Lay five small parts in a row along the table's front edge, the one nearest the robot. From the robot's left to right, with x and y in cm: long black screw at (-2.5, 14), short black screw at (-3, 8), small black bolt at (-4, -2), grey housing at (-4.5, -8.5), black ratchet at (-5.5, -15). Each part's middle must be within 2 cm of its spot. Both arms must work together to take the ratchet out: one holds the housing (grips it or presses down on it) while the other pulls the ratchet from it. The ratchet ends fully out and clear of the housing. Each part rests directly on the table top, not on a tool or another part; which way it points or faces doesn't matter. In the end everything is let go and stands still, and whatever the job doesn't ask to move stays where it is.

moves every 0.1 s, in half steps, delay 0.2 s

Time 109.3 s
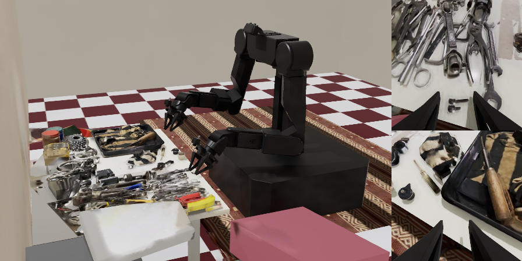C520 R465685751455571445423500563034e544667829 L495700665437565457444500583043e601676682

L502506501500500500495
L501502503501500498491
L499502502501500498491
L497500501500500500491
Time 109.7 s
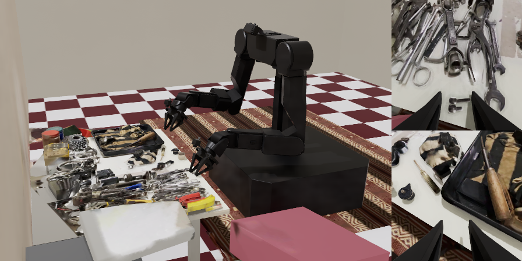C520 R465685751455571445423500563034e544667829 L496701665437565457444500583037e601676682

L497498501500500500491
L497500501500500500491
L497498501500500500491
L497500501500500500495
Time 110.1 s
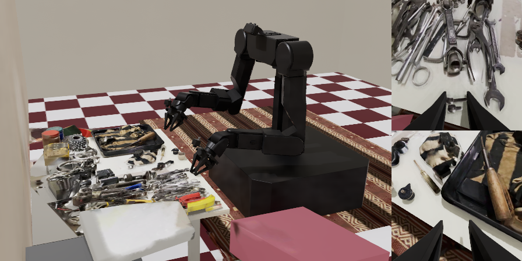C520 R465685751455571445423500563034e544667829 L496701665437565458444500583026e601676682

L497500501500500500495
L496496501500500500495
L494494500502500501505
L494490500
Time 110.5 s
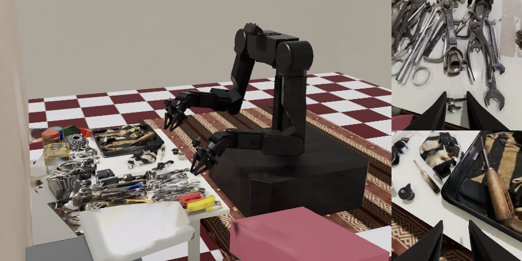C520 R465685751455571445423500563034e544667829 L496701665437565458444500583026e601676682

L496486499
L496480499
L494472498
L492476497
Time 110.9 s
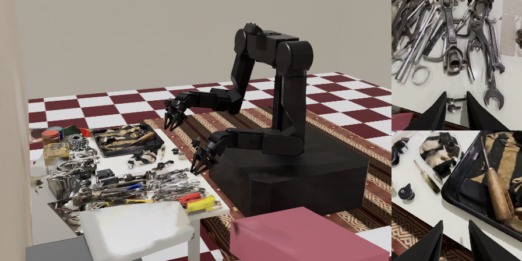C520 R465685751455571445423500563034e544667829 L496701666438567459444500583026e601676682

L491476497496500505500
L491480497
L490482498
L490482498
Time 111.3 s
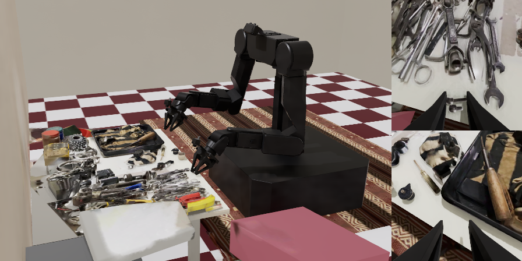C520 R465685751455571445423500563034e544667829 L496700665439567458444501583026e601676682

L490482498
L492484497
L496490499
hold
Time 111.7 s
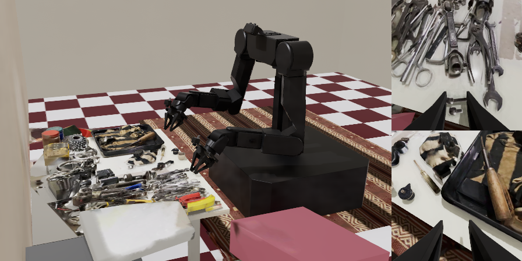C520 R465685751455571445423500563034e544667829 L495698665438566457444501583026e600676681

hold
hold
L508484495500502500500
L517468489500504500500
L534474455499506502500
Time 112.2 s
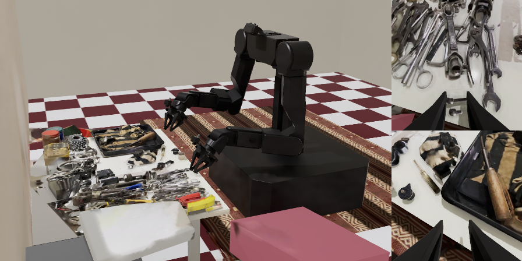C520 R465685751455571445423500563034e544667829 L496697665438567458444500583026e601676680

L552494421496506501500
L552528427495502496500
L538550467498502495500
L518550496500502494500
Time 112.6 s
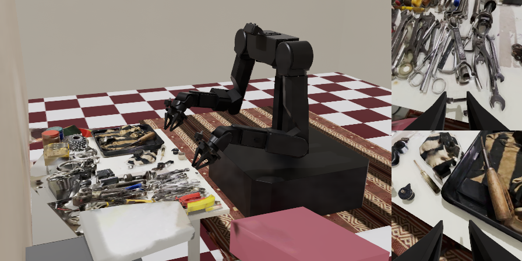C520 R465685751455571445423500563034e544667829 L500692655434564460447499585026e605674674

L517550500501500492500
L517540500502500494500
L518534502503500492500
L518528502503500492500
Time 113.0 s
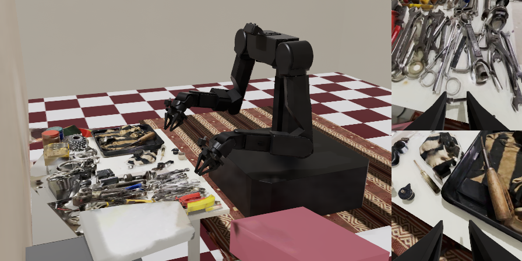C520 R465685751455571445423500563034e544667829 L500697654434563460448500585026e608674672

L514524503
L515524501
L514524503
L514522503
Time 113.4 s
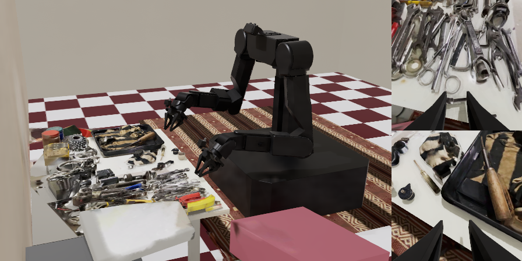C520 R465685751455571445423500563034e544667829 L500698654434564460448500585026e608674673

L512518502
L508510501501500498519
L504504499500500500519
L503502499500500500514
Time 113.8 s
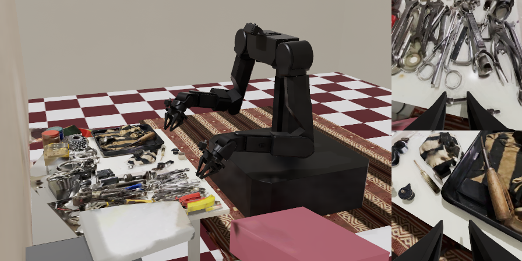C520 R465685751455571445423500563034e544667829 L502700655435565460448500585030e609674673

hold
hold
hold
hold
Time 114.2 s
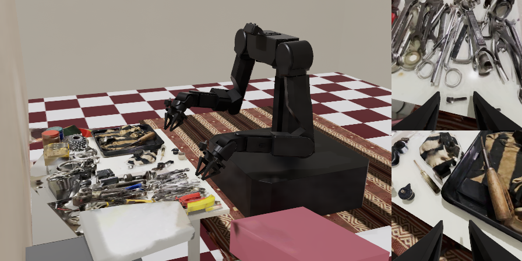C520 R465685751455571445423500563034e544667829 L502700655435565461448500585043e609674673

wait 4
L499494502
L500486500
L498462499500502500500
L496438499500502500500
L468412501498504499500
L440402508499506496500
L389416519500508500496
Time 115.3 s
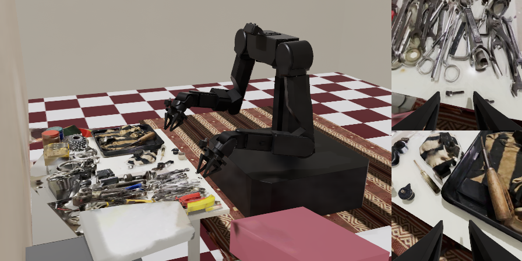C520 R465685751455571445423500563034e544667829 L504697657441572464449500586043e605673672

L366444528501508503500
L365486542504506495495
L370500548505506491500
L371498544506506489500
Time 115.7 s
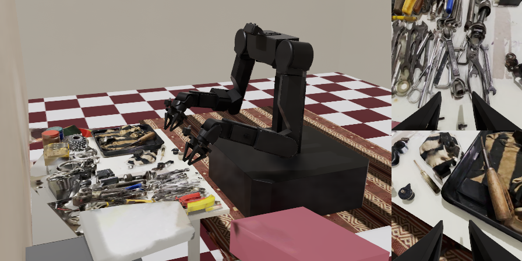C520 R465685751455571445423500563034e544667829 L483686661441574468452501588039e585671670

L370494542504506489500
L370492542503508491500
L371494544506508489500
L374496541504506489495
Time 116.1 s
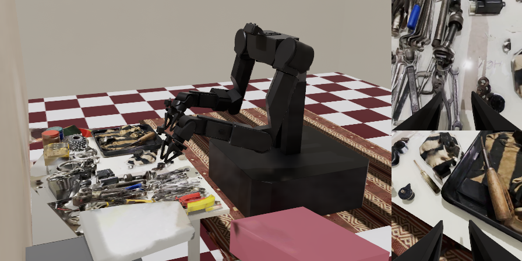C520 R465685751455571445423500563034e544667829 L457687670446580474457500590038e558663675

L376496542504506489495
L394500538504504489495
L412506532503504491500
L449522517503502491500e433428508
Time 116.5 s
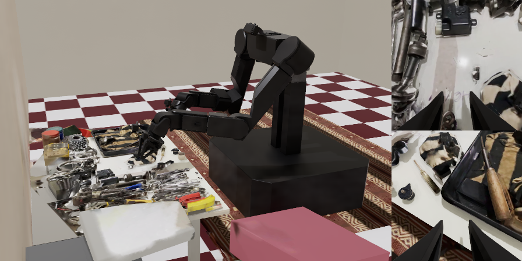C520 R465685751455571445423500563034e544667829 L434687677449583478461500592033e538651679

L478534509502502488500e456448499
L491528497494504493500
L497520497
L492500505
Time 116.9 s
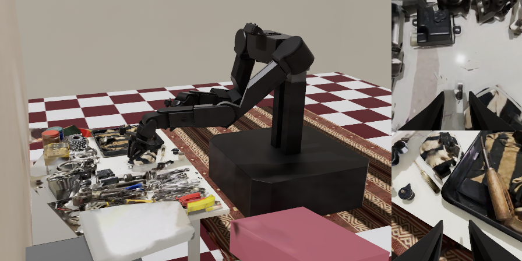C520 R465685751455571445423500563034e544667829 L431694678453586480462501592032e529643680

L486490508
L486486510
L486480510
L483476511
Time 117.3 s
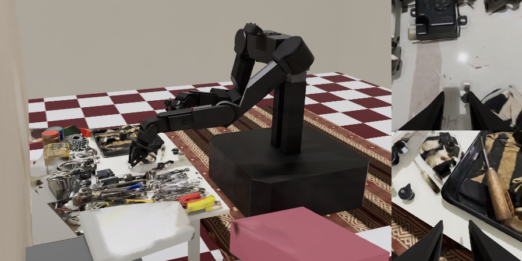C520 R465685751455571445423500563034e544667829 L431697677454586479462502592032e529642680

L483476511
L483476511
L488480509
L495490502
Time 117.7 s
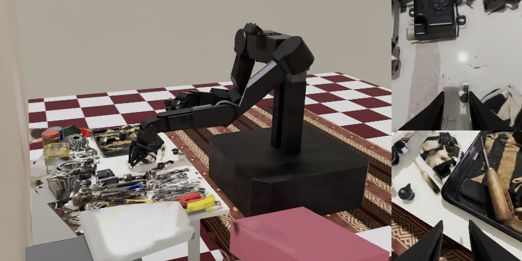C520 R465685751455571445423500563034e544667829 L430695678453586480462501593032e528641680

hold
hold
L501504504501500496495
L502512507503500492495
L501518509505500493500
